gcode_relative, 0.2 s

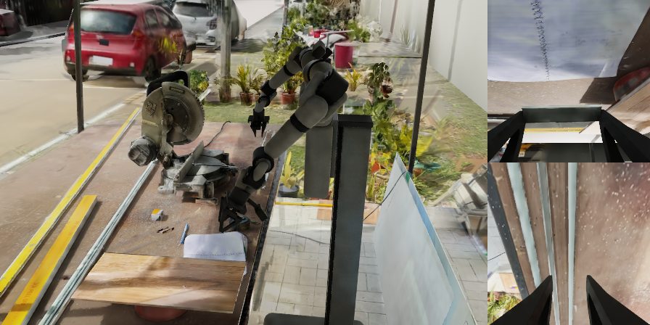R 271 -585 129, 0 -14 -99, 100 -1 1, 29. L 273 418 141, 49 12 -86, -22 98 1, 65. Camera 12 1789 853, 13 -93 -34, -99 -14 0

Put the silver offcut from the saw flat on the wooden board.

T1 G91 G1 X0.0 Y0.0 Z0.0 A0.0 B0.0 C0.0 S29.9
T2 G91 G1 X-1.4 Y8.9 Z-0.5 A-0.4 B-0.1 C0.4 S24.7
